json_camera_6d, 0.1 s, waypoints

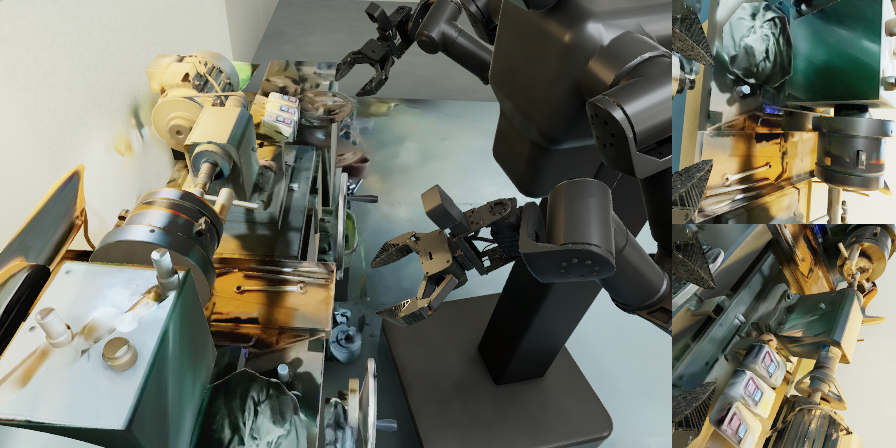R 15 -352 1214, -70 72 5, -57 -59 58, 95. L 49 118 745, -81 44 39, -3 -70 72, 95. Camera 790, 2 -73 -68
{"right": {"position": [0.015, -0.352, 1.214], "rotation": [-0.442, -0.373, -0.816, -0.566, -0.590, 0.576], "gripper": 0.095}, "left": {"position": [0.049, 0.118, 0.745], "rotation": [-0.584, -0.572, -0.576, -0.028, -0.695, 0.718], "gripper": 0.095}}

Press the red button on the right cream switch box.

{"right": {"position": [0.014, -0.365, 1.234], "rotation": [-0.444, -0.370, -0.816, -0.565, -0.591, 0.576], "gripper": 0.095}, "left": {"position": [0.049, 0.118, 0.745], "rotation": [-0.584, -0.572, -0.576, -0.028, -0.695, 0.718], "gripper": 0.095}}
